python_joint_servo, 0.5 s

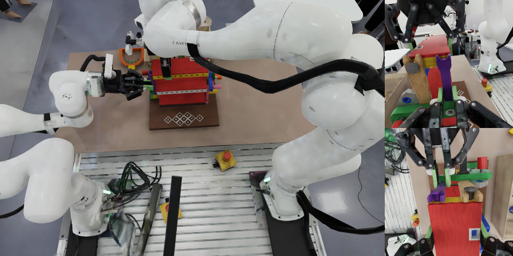R joints 1 3 50 -102 -3 105 -36, 368 38 271, 0 -1 -100, 100 1 0, 73. L joints -88 -82 85 -166 1 165 89, 345 113 217, -1 -99 -16, -100 1 -1, 15. Camera -193 -21 939, 43 -2 -90, -7 -100 -1
right.servo_j([0.024, 0.055, 0.875, -1.781, -0.047, 1.834, -0.626])
right.gripper.move(0.073)
left.servo_j([-1.534, -1.428, 1.480, -2.893, 0.014, 2.871, 1.550])
left.gripper.move(0.015)

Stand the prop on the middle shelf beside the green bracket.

right.servo_j([0.019, 0.053, 0.880, -1.783, -0.047, 1.837, -0.626])
right.gripper.move(0.083)
left.servo_j([-1.534, -1.427, 1.480, -2.893, 0.014, 2.871, 1.550])
left.gripper.move(0.026)
